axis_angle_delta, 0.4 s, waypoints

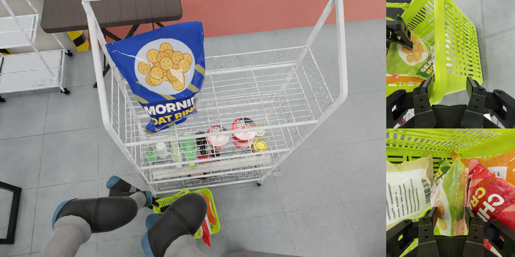R 277 16 181, 2 -53 -85, 6 -84 53, 42. L 384 191 162, -43 -63 -64, 0 72 -70, 50. Camera 152 1 1651, 42 -7 -91, -15 -99 1

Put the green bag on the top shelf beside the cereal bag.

right position: 0.6 0.4 0.2; rotation: 0.65 -0.76 -0.03 0.6; gripper: 4.3
left position: 0.0 0.0 0.0; gripper: 5.0
